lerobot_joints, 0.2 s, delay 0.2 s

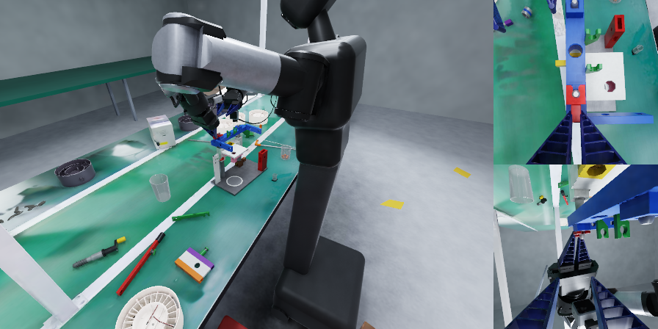R joints -54 -42 39 -75 -133 69 9, 376 36 292, -19 94 -30, -98 -18 6, 41. L joints -99 78 -97 -106 -52 -52 -27, 351 132 238, -7 -49 -87, -99 13 0, 12. Camera -163 769 644, 41 -72 -56, -87 -50 0
{"right_j1.pos": -54.2, "right_j2.pos": -41.8, "right_j3.pos": 39.4, "right_j4.pos": -74.6, "right_j5.pos": -133.1, "right_j6.pos": 69.2, "right_j7.pos": 8.6, "right_grip.pos": 40, "left_j1.pos": -99.2, "left_j2.pos": 78.2, "left_j3.pos": -97.4, "left_j4.pos": -105.8, "left_j5.pos": -52.4, "left_j6.pos": -51.8, "left_j7.pos": -26.9, "left_grip.pos": 11}

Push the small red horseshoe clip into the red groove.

{"right_j1.pos": -54.2, "right_j2.pos": -41.8, "right_j3.pos": 39.4, "right_j4.pos": -74.6, "right_j5.pos": -133.1, "right_j6.pos": 69.2, "right_j7.pos": 8.6, "right_grip.pos": 41, "left_j1.pos": -99.6, "left_j2.pos": 78.0, "left_j3.pos": -97.6, "left_j4.pos": -106.1, "left_j5.pos": -52.7, "left_j6.pos": -51.6, "left_j7.pos": -27.4, "left_grip.pos": 26}
